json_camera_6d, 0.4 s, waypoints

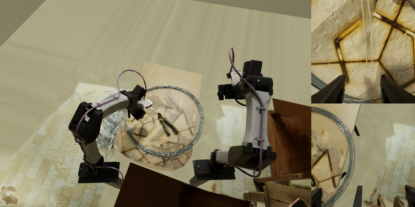R 351 -46 806, 0 6 100, 100 -2 0, 90. L -98 70 1019, 16 40 90, 64 65 -40, 40. Camera 983, -2 -52 -85
{"right": {"position": [0.351, -0.046, 0.806], "rotation": [-0.023, -0.998, 0.065, 1.000, -0.023, 0.004], "gripper": 0.090}, "left": {"position": [-0.098, 0.070, 1.019], "rotation": [0.752, -0.642, 0.149, 0.639, 0.654, -0.404], "gripper": 0.040}}

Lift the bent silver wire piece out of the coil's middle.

{"right": {"position": [0.351, -0.046, 0.806], "rotation": [-0.023, -0.998, 0.065, 1.000, -0.023, 0.004], "gripper": 0.090}, "left": {"position": [-0.091, 0.086, 1.044], "rotation": [0.760, -0.633, 0.149, 0.629, 0.656, -0.418], "gripper": 0.039}}
